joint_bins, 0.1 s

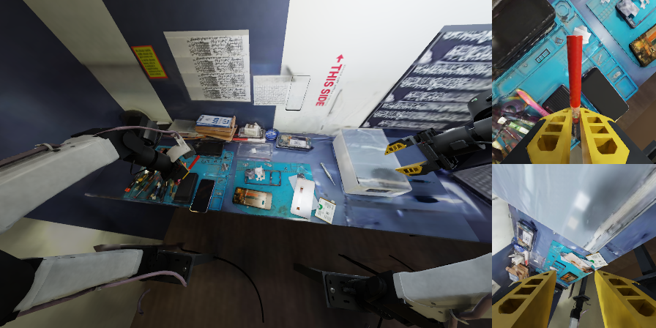R joints -25 109 106 -89 -23 37, 343 -395 190, 14 37 -92, -86 -42 -30, 46. L joints 5 86 62 -54 20 46, 301 283 110, 22 -31 -92, -68 -72 8, 7. Camera 76 5 554, 52 10 -85, 10 -99 -5

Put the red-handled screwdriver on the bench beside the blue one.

133 127 126 128 121 127 127 123 126 123 138 135 130 0
